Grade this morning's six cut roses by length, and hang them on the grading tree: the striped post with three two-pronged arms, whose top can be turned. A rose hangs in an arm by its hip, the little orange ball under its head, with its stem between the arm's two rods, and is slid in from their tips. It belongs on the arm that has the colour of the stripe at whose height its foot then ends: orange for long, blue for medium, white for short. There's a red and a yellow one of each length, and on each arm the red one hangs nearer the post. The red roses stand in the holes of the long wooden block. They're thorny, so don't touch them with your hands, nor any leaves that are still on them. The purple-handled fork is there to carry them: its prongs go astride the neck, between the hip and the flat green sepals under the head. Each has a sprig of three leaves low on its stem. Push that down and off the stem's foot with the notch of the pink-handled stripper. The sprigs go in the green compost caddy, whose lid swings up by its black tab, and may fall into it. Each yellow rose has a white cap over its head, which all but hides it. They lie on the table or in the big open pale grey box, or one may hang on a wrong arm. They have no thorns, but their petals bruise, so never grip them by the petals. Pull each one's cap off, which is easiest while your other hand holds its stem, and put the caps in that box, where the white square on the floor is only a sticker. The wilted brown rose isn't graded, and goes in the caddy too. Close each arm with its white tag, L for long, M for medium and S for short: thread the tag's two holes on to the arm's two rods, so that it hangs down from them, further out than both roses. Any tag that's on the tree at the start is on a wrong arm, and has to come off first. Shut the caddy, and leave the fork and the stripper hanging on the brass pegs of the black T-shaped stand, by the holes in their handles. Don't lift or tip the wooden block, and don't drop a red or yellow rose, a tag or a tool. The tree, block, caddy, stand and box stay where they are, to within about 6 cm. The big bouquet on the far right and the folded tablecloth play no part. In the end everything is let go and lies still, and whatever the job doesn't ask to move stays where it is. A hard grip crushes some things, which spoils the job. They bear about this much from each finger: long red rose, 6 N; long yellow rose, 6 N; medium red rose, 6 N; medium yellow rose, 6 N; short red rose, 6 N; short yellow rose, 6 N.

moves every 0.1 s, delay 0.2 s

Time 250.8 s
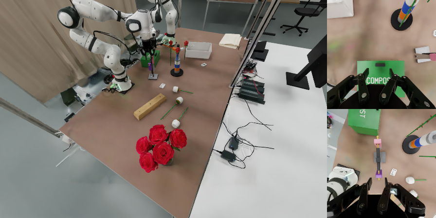C553 R458654513501600495599499489047e341563496 L466677602516599495471500404070e479560711

L502501499
L502501499
L502501499
hold
hold
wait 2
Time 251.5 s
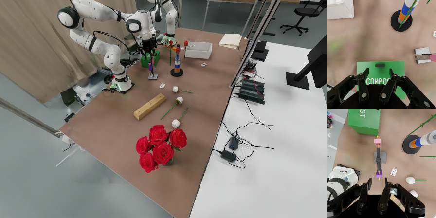C553 R458655513500600495599499489047e341563496 L467677601518598495471500404070e478561711

hold
hold
R504502497501503500483
R506502493501506499483
R512505482501514499485
R517508473501521498500
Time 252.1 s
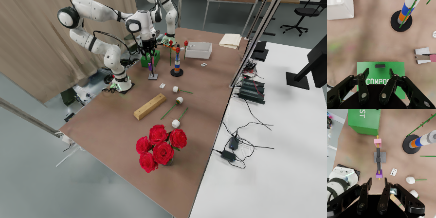C553 R458655513500600495599499488039e342562496 L467677601518598495471500404070e478561711

R525511458502532498500
R532514447503540498500
R539516435504550499500
R544518428506557500500
R548519425507561501500
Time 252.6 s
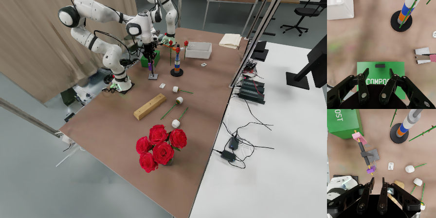C553 R464657501504600497588495454031e345561500 L467677601518598495471500404070e478561711

R551518425509563502500
R553518426510564502500
R555519426511565502500
R555521427512566502500
R555522427513565502500
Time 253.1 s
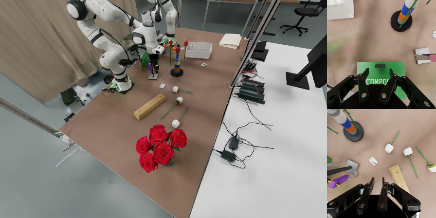C553 R478662472507600499527497404031e366553505 L467677601518598495471500404070e478561711

R555525427514565503500
R556527427514564503500
R557530427514564503500
R557533427514563503500
R557538428513562503500
